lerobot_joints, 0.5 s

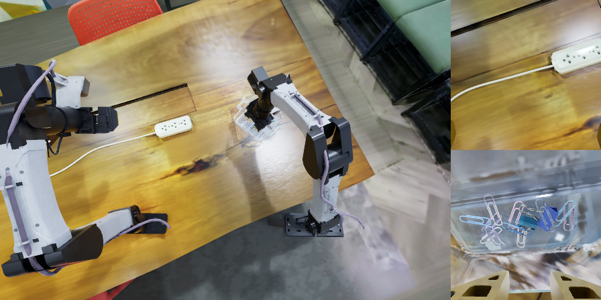R joints 25 125 101 -66 -10 77, 370 -104 59, -6 17 -98, -79 -61 -6, 26. L joints 14 77 98 -85 7 12, 270 356 312, 47 -1 -88, 1 -100 1, 94. Camera 14 -1 855, 30 1 -95, 1 -100 0
{"right_j1.pos": 24.8, "right_j2.pos": 124.5, "right_j3.pos": 101.0, "right_j4.pos": -65.7, "right_j5.pos": -9.9, "right_j6.pos": 77.1, "right_grip.pos": 28, "left_j1.pos": 13.5, "left_j2.pos": 76.6, "left_j3.pos": 98.1, "left_j4.pos": -84.7, "left_j5.pos": 7.1, "left_j6.pos": 11.6, "left_grip.pos": 100}

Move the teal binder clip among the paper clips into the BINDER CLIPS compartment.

{"right_j1.pos": 25.5, "right_j2.pos": 125.3, "right_j3.pos": 99.7, "right_j4.pos": -63.5, "right_j5.pos": -9.5, "right_j6.pos": 78.1, "right_grip.pos": 28, "left_j1.pos": 13.5, "left_j2.pos": 76.6, "left_j3.pos": 98.1, "left_j4.pos": -84.7, "left_j5.pos": 7.1, "left_j6.pos": 11.6, "left_grip.pos": 100}
